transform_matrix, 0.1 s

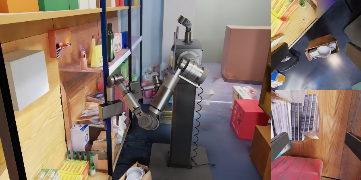R 492 -142 446, 96 19 -18, 18 4 98, 80. L 461 406 430, 2 -2 -100, -70 -71 0, 80. Camera 132 1705 1155, 13 -93 -34, -99 -14 0
right matrix: -0.195 0.179 0.964 0.492 0.981 0.036 0.191 -0.142 0.000 0.983 -0.183 0.446; gripper: 0.080
left matrix: 0.713 -0.701 0.015 0.461 -0.701 -0.713 -0.016 0.406 0.022 0.001 -1.000 0.430; gripper: 0.080

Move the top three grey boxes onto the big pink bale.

right matrix: -0.201 0.174 0.964 0.491 0.980 0.037 0.198 -0.140 -0.001 0.984 -0.178 0.448
left matrix: 0.713 -0.701 0.015 0.461 -0.701 -0.713 -0.017 0.406 0.022 0.002 -1.000 0.430
